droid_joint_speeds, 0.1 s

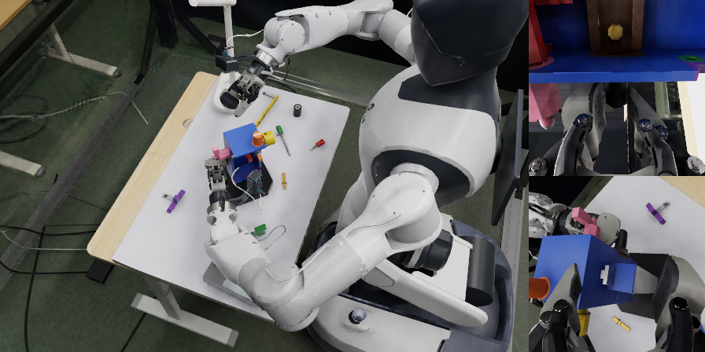R joints -15 -45 18 -101 14 6 47, 484 1 289, 32 79 -52, 73 -56 -40, 69. L joints 30 -40 11 -83 106 37 20, 497 103 172, 49 -87 1, 0 -1 -100, 20. Camera 110 743 1244, 19 -51 -84, -94 -35 0

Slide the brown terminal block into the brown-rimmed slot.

[0.00, 0.00, 0.00, 0.00, 0.00, 0.00, 0.00, 0.44, 0.00, -0.04, -0.01, 0.08, 0.01, 0.03, 0.10, 0.91]
